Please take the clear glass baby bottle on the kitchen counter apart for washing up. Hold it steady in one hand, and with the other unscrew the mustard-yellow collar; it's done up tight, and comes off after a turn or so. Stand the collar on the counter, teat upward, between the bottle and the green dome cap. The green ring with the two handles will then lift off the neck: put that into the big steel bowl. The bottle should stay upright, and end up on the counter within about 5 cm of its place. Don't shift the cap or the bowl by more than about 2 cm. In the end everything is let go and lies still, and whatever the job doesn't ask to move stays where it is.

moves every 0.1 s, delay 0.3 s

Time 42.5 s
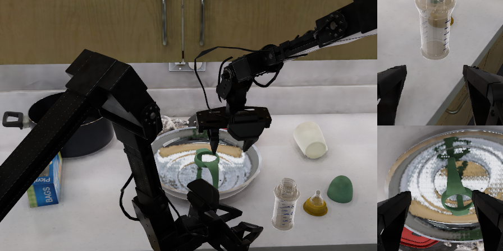C530 R520628443499598522401502486060 L533651411577526558560501420056

hold
hold
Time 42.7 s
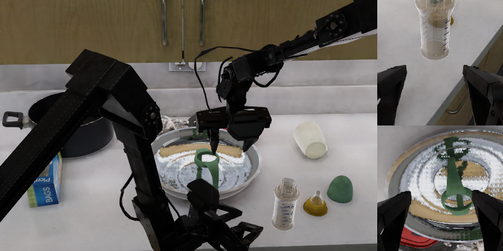C530 R520628443499598522401502486060 L533651411577526558560501420056

hold
hold
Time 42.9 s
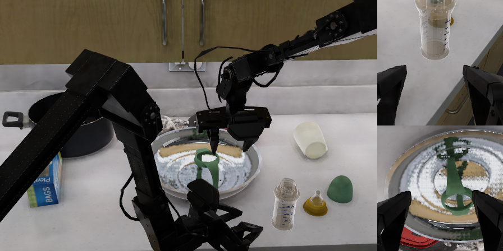C530 R520628443499598522401502486060 L533651411577526558560501420056

hold
hold
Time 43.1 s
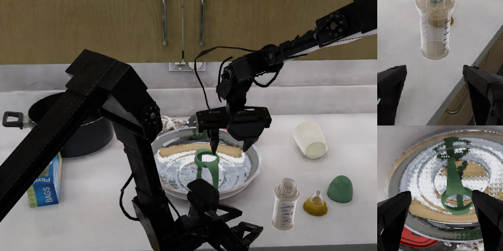C530 R520628443499598522401502486060 L533651411577526558560501420056

hold
hold
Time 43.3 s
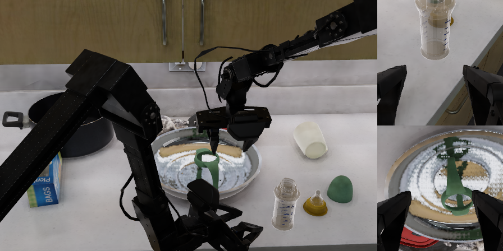C530 R520628443499598522401502486060 L533651411577526558560501420056

hold
hold
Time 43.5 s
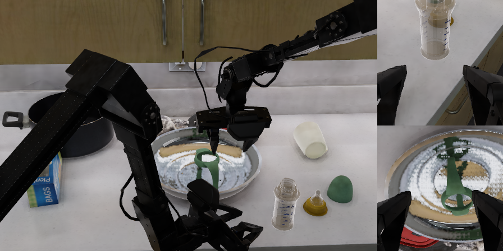C530 R520628443499598522401502486060 L533651411577526558560501420056

done
